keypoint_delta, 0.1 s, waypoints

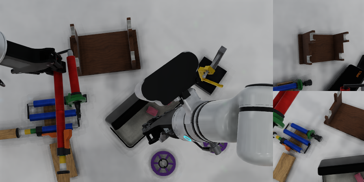R 31 791 146, -36 92 15, 77 20 60, 17. L -141 716 232, 50 86 8, 86 -50 5, 15. Camera 924, 0 97 26, 100 0 0

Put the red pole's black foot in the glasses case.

R475556496539512530513498512 L500500500487507499512492501
